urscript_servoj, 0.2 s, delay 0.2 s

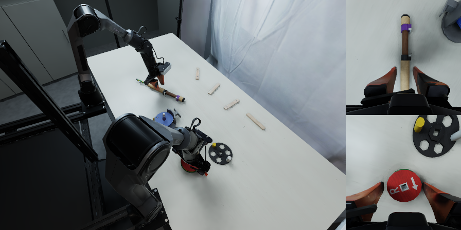R joints 16 91 -30 3 25 -2, 229 -236 24, 16 4 -99, 25 -97 0, 94. L joints 2 105 -54 -30 37 81, 333 202 46, 16 -29 -94, -89 -45 -1, 38. Camera 14 -423 688, 33 51 -79, 84 -54 1
servoj([0.2731, 1.5918, -0.5203, 0.0487, 0.4395, -0.0385]) # right
rq_move(14) # right
servoj([0.0432, 1.8329, -0.9391, -0.5269, 0.6476, 1.4153]) # left
rq_move(158) # left

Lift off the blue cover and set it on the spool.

servoj([0.2723, 1.5004, -0.5751, 0.0371, 0.5863, -0.0264]) # right
rq_move(13) # right
rq_move(155) # left
